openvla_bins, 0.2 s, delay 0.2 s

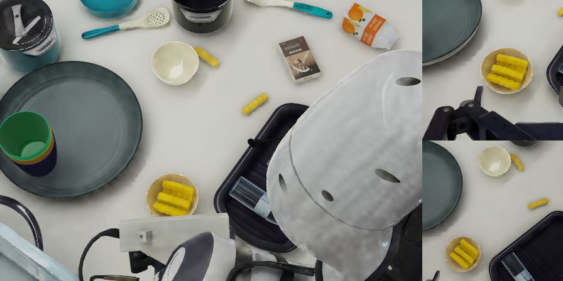R -45 123 1001, -7 -39 92, 100 -5 5, 87. Camera 1048, 0 -40 -92

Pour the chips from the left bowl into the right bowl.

128 128 129 128 127 128 253
